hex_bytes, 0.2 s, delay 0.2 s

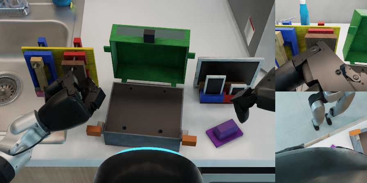R 210 608 366, -21 95 -24, -90 -10 42, 54, tips -43 49 123, -43 112 117, -61 44 48. L -139 647 500, 3 34 94, 100 -2 -2, 42, tips 40 61 123, 43 110 118, 60 45 48. Camera 757, -1 81 59, 100 2 0

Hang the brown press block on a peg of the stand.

8008008008008008006118008008008008008008008008008098027EF8008008006B98057E280380480D801800800800
